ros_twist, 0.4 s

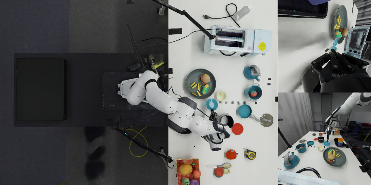R 566 -177 81, 14 74 -66, 12 65 75, 4. Camera -50 -53 1992, 2 1 -100, 100 -1 2

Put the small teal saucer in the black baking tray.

twist: {linear: {x: 0.000, y: 0.001, z: 0.042}, angular: {x: 0.00, y: 0.00, z: 0.21}}
gripper: {position: 0.000}
